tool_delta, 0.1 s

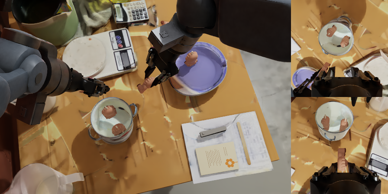R -59 782 328, -41 90 -16, -57 -11 82, 26. L -176 691 281, 26 93 26, -90 13 43, 40. Camera 855, -9 94 34, 100 9 0

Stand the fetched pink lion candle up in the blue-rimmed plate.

R497494481494490475489 L500500500500500500501
